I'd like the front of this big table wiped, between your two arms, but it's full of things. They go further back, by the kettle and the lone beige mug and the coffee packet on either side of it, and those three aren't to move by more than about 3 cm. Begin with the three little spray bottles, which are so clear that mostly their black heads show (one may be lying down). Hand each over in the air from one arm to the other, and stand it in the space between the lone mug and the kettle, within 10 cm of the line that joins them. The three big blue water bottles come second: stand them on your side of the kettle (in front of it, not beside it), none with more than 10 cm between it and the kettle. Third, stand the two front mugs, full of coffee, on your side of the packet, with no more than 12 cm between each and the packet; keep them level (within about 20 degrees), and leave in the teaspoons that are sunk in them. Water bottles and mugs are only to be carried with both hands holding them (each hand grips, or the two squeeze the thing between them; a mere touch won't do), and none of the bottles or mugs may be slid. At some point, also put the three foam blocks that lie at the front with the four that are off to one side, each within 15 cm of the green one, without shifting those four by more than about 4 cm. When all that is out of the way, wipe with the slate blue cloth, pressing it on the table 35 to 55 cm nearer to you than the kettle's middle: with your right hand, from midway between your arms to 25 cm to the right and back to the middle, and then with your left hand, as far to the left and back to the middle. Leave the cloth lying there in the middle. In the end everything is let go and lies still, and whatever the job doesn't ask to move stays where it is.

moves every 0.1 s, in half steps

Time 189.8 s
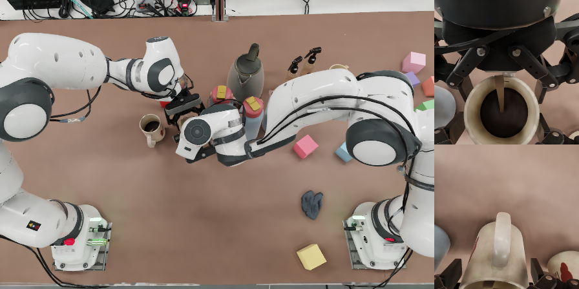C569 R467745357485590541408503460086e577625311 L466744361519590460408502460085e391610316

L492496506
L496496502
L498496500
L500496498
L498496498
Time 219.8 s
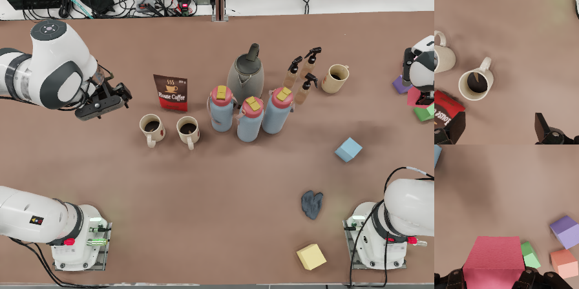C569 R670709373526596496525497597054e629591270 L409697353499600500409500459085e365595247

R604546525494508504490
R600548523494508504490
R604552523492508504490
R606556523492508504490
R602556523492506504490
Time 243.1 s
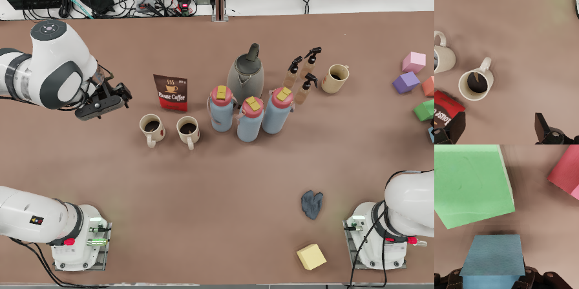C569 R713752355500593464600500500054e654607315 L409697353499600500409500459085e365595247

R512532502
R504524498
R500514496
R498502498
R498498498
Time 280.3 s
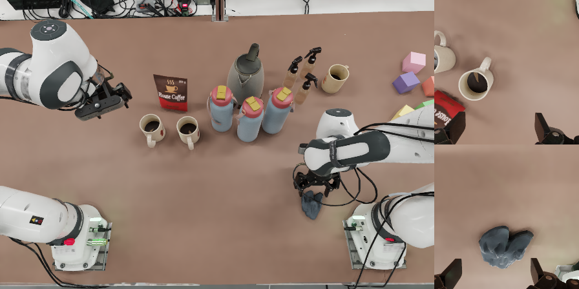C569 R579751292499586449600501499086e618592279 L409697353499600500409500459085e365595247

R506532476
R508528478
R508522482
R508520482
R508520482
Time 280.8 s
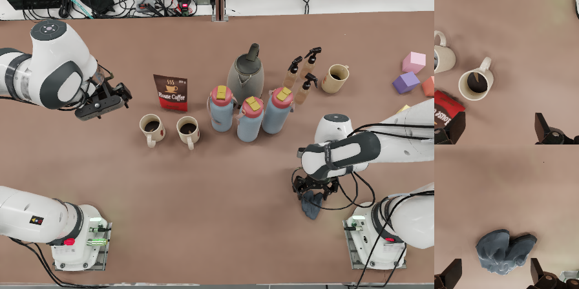C569 R579755290499586448600501499086e615593284 L409697353499600500409500459085e365595247

R508520482
R510522480
R510522480
R510518482
R510512486
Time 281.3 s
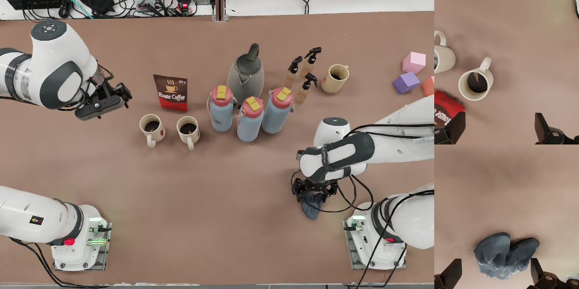C569 R578758289498586449600501499086e613594286 L409697353499600500409500459085e365595247

R510508488
R510508488
R510508488
R510508488
R510508488504498498460
R510506488504498498460
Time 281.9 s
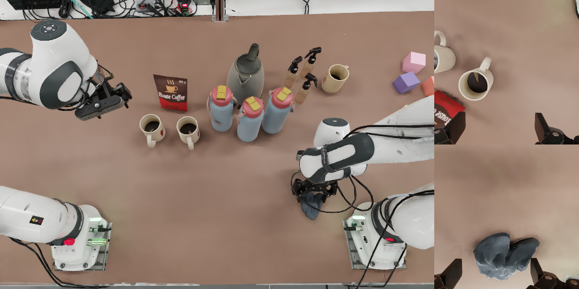C569 R578757289498586449600501499082e613594286 L409697353499600500409500459085e365595247

R510508488504498498460
R516506492504496498460e500498490
R518516492506496496460
R516520496508496496460
R518518500508496496463e494502500
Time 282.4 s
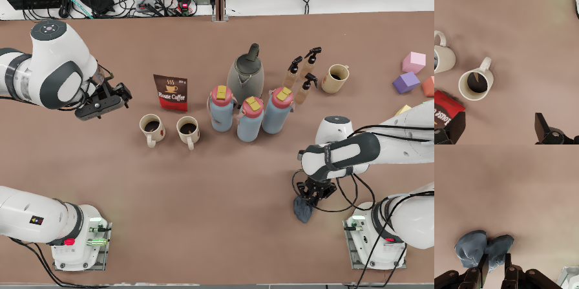C569 R579755288498584446600502498015e615593283 L409697353499600500409500459085e365595247

R516520502510496496478
R514520504510496496493
R516516506510496498500
R514516506510496498500
R516516506510496498500
R516516506510496498500
R516516506510496496500
R516516506510496496500
R516516506510496496500
R516516506510496496500
R516516506510496496500
R516516506510496496500
R516516506510496496500
R516516506510496496500
R516516506510496496500
R516516506510496496500
R516516506510496496500
R514512506510496498500
R514508508510496498500
R514498512508498498500
R512488516506498498500
R512476520
R510464524504498498500
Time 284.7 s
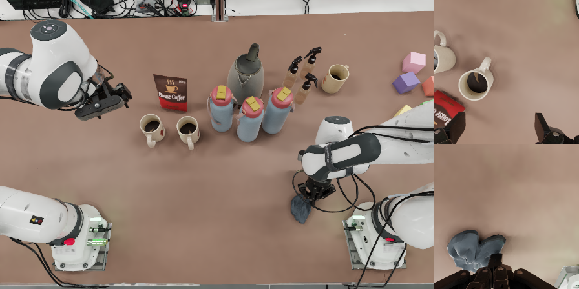C569 R579754288498584446600502499000e615593282 L409697353499600500409500459085e365595247

R508454528504500500540
R506444528504502498540
R498440524508506498540
R492436520512508496540
R486436514516512492540
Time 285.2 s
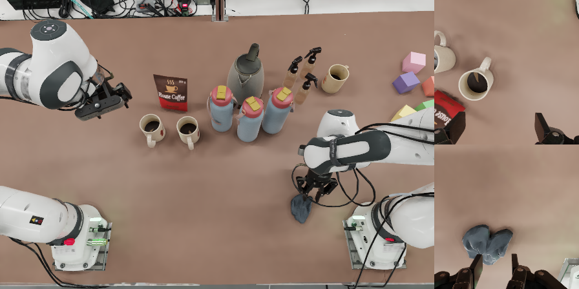C569 R576748291494584447600503494045e619592276 L409697353499600500409500459085e365595247

R478436508520516492540
R478442502520514492535
R480448498518514492523
R488458494516512494511
R496468494512510496500
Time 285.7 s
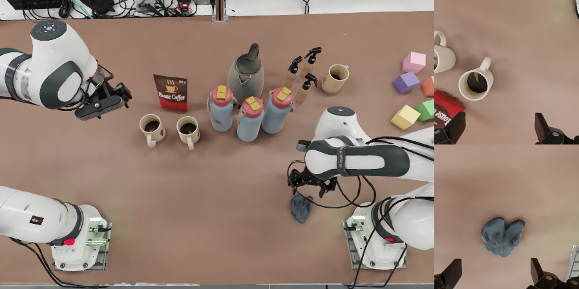C569 R570741292493588454599501487086e625591265 L409697353499600500409500459085e365595247

R506476494510508498500
R512482494506506498500
R514486494506504498500
R514486494506504496500
R512486494506504498500
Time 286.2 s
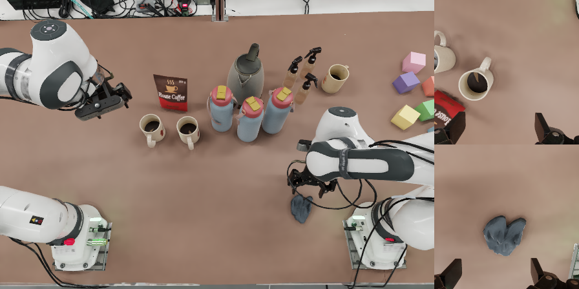C569 R570740292493589455599501486086e626591262 L409697353499600500409500459085e365595247

R512486494506504498500
R510486498506502498500
R504486502506502500500
R500488506506500500500
R496490508
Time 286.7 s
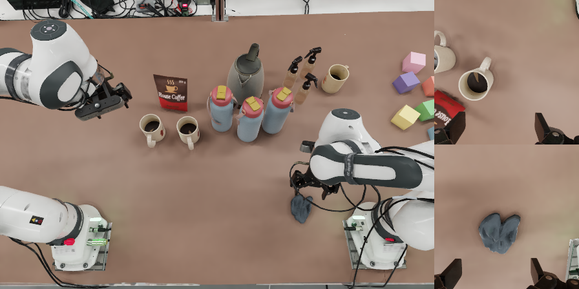C569 R571739291493590456599500484086e628592258 L409697353499600500409500459085e365595247

R496494506
R498500504
hold
R500504500
R500504502
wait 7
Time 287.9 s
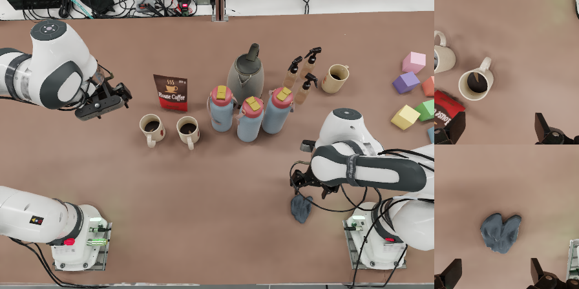C569 R571738291493590457599500484086e629592257 L409697353499600500409500459085e365595247

hold
R498502504
R498500506
R496500506
R496498506
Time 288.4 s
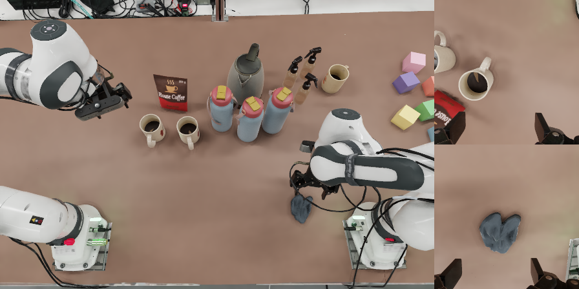C569 R571739291494590457599500485086e629592258 L409697353499600500409500459085e365595247

R498500506
R500500504
hold
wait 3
R500504498
R500508496502498502500
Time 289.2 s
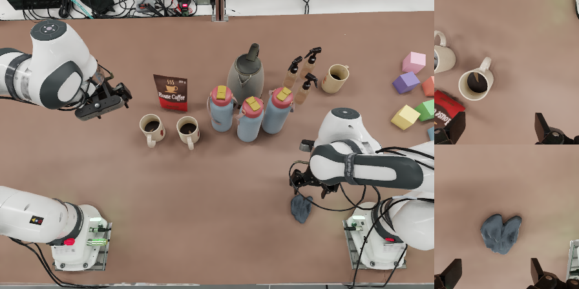C569 R571739291494590457599500485086e628592259 L409697353499600500409500459085e365595247

R498520492502496502500
R496530488502494502500
R494542478502492500500
R492552470502492500500
R490552466
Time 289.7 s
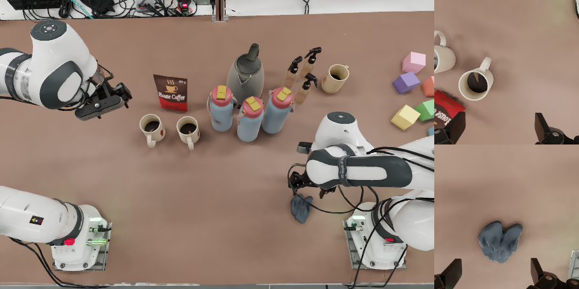C569 R571744291496591459599500489086e625591264 L409697353499600500409500459085e365595247

R488550464
R488546464
R488542466
R488536468
R488530470
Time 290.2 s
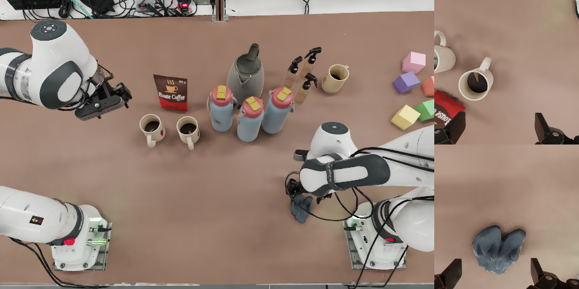C569 R571752288497591459600499491086e618592273 L409697353499600500409500459085e365595247

R488526472
R488522474
R488516478
R488514480
R488514480
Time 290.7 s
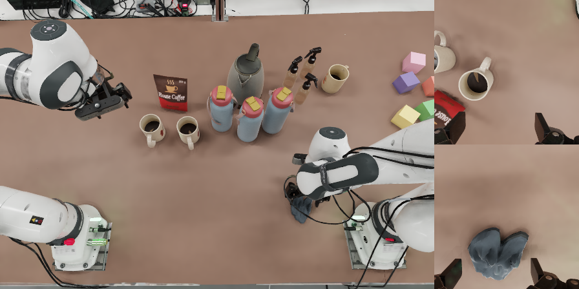C569 R571756286497591458600499491086e614593278 L409697353499600500409500459085e365595247

R488514480
R490514480
R490514480
R490510482
R490506482
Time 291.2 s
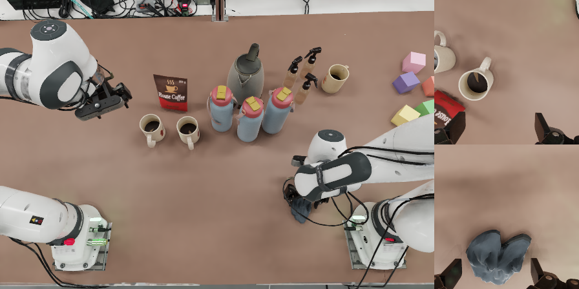C569 R570758285497591458600499491086e611593281 L409697353499600500409500459085e365595247

R492502484
R492500486
R492498486
R492498488
R494498488
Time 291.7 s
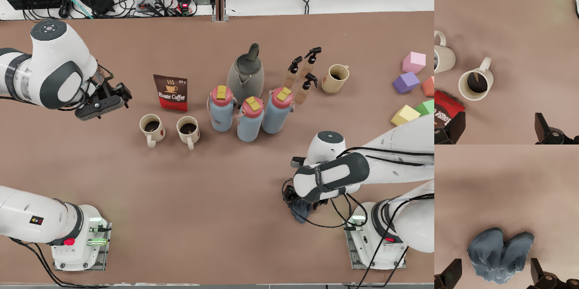C569 R569759284496591458600500490086e611594281 L409697353499600500409500459085e365595247

R498498494
hold
R504498500
R506498502
R506498502
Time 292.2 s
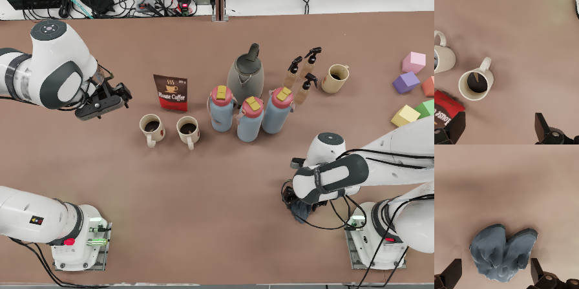C569 R569759283495591458599501489086e611594281 L409697353499600500409500459085e365595247

R506498502
R506498502
R506498502
R504498502
R502498502
R502496502
R500496502
R500496502
R500496502
R500496502
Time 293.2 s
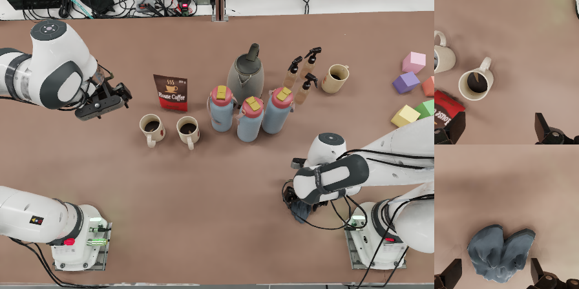C569 R569759283495591458599501489086e611594281 L409697353499600500409500459085e365595247

hold
hold
hold
R500500498498500500460
R500500498498500500460
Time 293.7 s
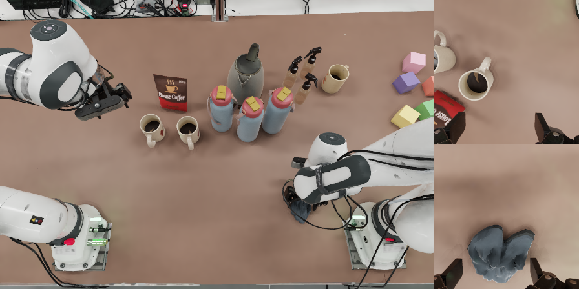C569 R569759283495591459599501489078e611593280 L409697353499600500409500459085e365595247

R500500498498500500460
R500500496498500500460
R500500496498500500460
R500500498498500500460
hold
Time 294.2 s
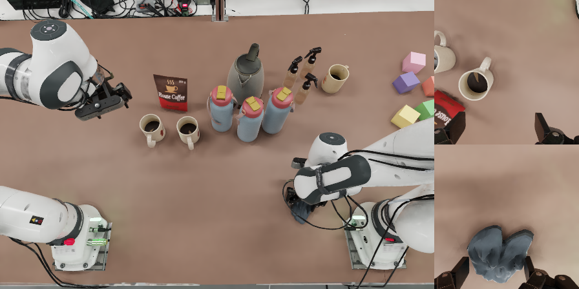C569 R569758283495591458599501490071e612593280 L409697353499600500409500459085e365595247

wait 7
R494496502
R492490504
R482474510
R472460518
R452440529502494500490
R438428537504490498490
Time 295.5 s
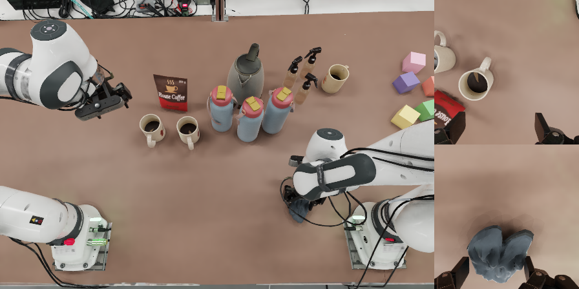C569 R565754284494590456600502491071e614593277 L409697353499600500409500459085e365595247

R424434541506480498490
R416448541506472496490
R428468533504472496490
R422486527502468496490
R416502525500460494490
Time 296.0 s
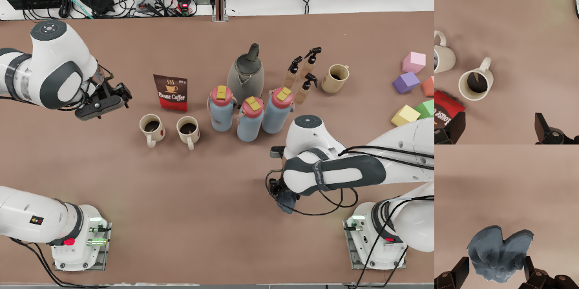C569 R553743291501592460599503510071e616592275 L409697353499600500409500459085e365595247

R428514515498470494490
R416522515496468494490
R408526517496462494490
R424524513496470494490
R410522513496468496490
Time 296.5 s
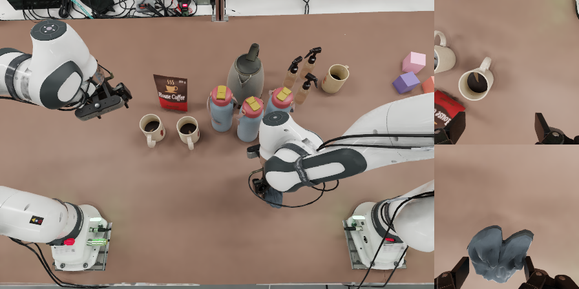C569 R541743294511592461595502532071e608595286 L409697353499600500409500459085e365595247

R404522513496462496490
R420522509498468496490
R410522511498466496490
R406526515500462496490
R420526515500470496490
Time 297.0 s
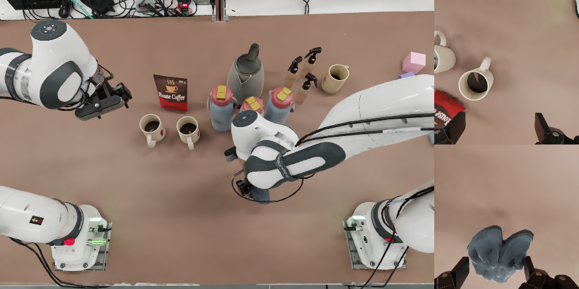C569 R529742297520591465585501552071e600600295 L409697353499600500409500459085e365595247

R410528517500466496490
R406530521500460496490
R422530519500466498490
R412532521500464498490
R406534525500458498490
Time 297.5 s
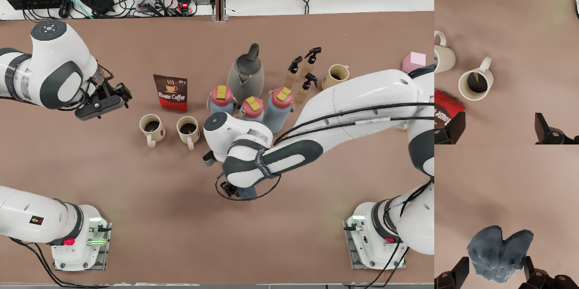C569 R517742299528591470572501570071e591607301 L409697353499600500409500459085e365595247

R422532521502466498490
R414534521500466498490
R412536523502462498490
R416550523502464498490
R422566521502470498490
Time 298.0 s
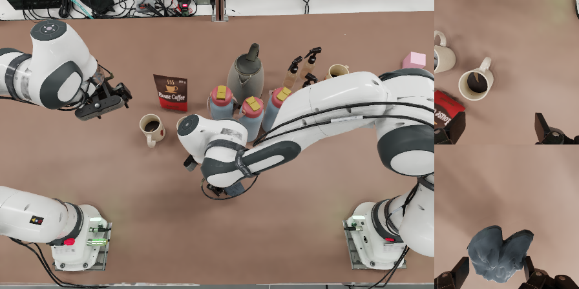C569 R505742303534591476555502584071e582615304 L409697353499600500409500459085e365595247

R442566513502480498490
R460572512502488498490
R472572510504492498490
R480558510504494498490
R482556508504496498490
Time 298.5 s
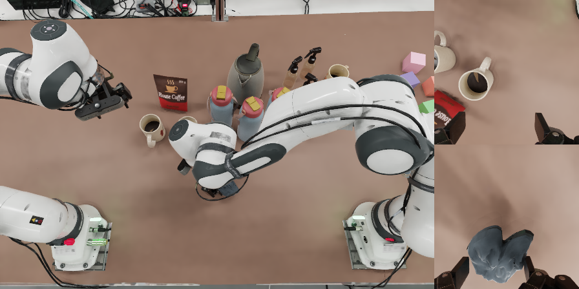C569 R501749303536590477550502587071e576622307 L409697353499600500409500459085e365595247

R480554508506496500490
R482550506506496500490
R480552506506496500490
R480554504506498500490
R478558506506498502490
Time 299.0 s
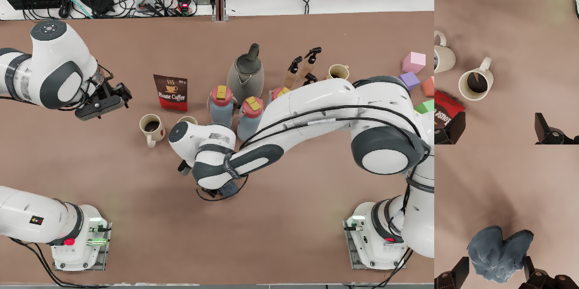C569 R501751304537590477549502587071e575624307 L409697353499600500409500459085e365595247

R478560506506498502490
R478560506506498502490
R480554504506498502490
R478548504506498502490
R478544504506498502490
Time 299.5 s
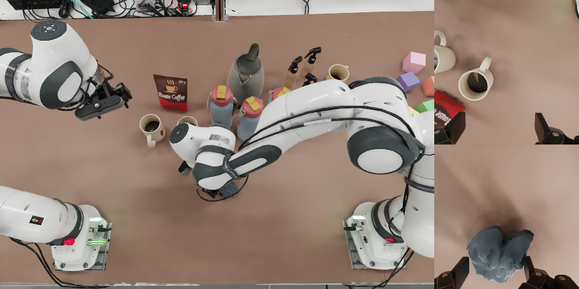C569 R501754304537590477549502587071e574625308 L409697353499600500409500459085e365595247

R478540504506498502490
R480540506506498502490
R480540504506498502490
R484538502
R488528500
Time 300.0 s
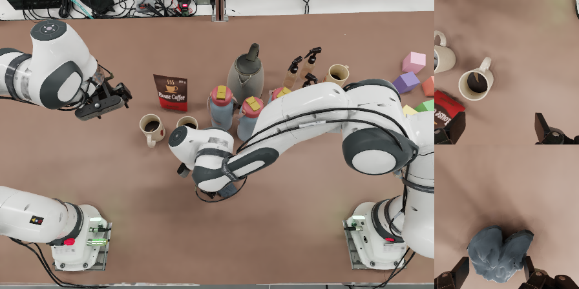C569 R499758304537591479548501588071e573627308 L409697353499600500409500459085e365595247

R492516500
R496502502
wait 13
R504504500
R504506500
R504508498
R516510498
R526512498
R538512498
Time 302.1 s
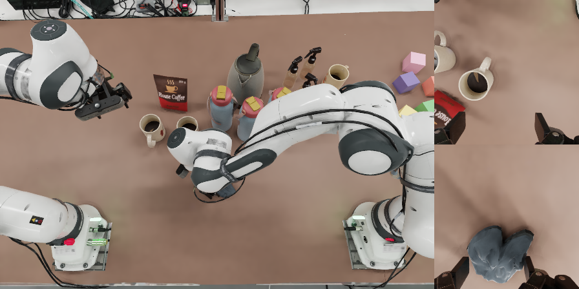C569 R498759304536591480549500587071e572628308 L409697353499600500409500459085e365595247

R546510498
R566510501
R584508501
R606506501
R620504499
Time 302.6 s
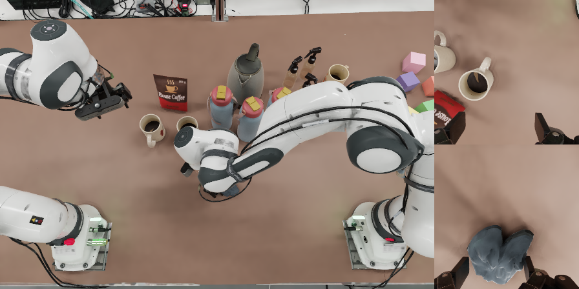C569 R502759305534592481550500587071e575625308 L409697353499600500409500459085e365595247

R630502497498498494490
R636500495496496494490
R638498493496496494490
R638498491496496496490
R638496489496498496490
